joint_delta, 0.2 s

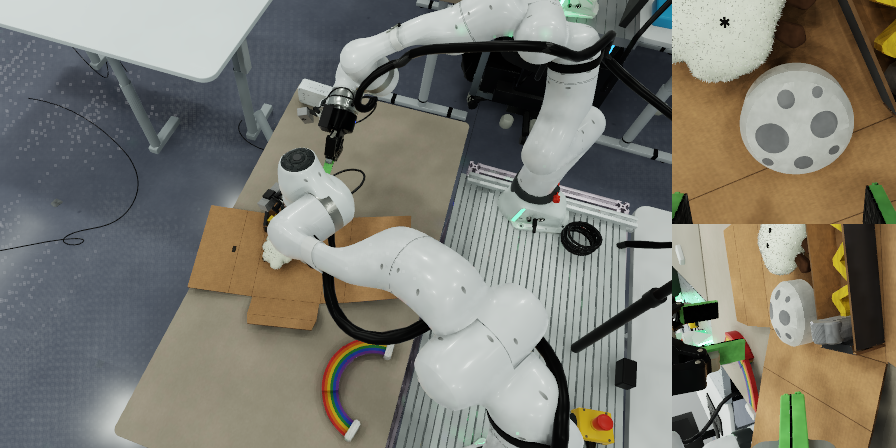R joints -34 21 41 -114 59 118 -29, 581 -162 140, 1 88 -47, -1 -47 -88, 0. L joints -32 21 -1 -94 -1 115 -19, 553 48 105, -1 0 -100, -19 -98 0, 87. Camera 305 570 1169, 16 -48 -86, -95 -32 0

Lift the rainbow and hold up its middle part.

L517447494429506520599499
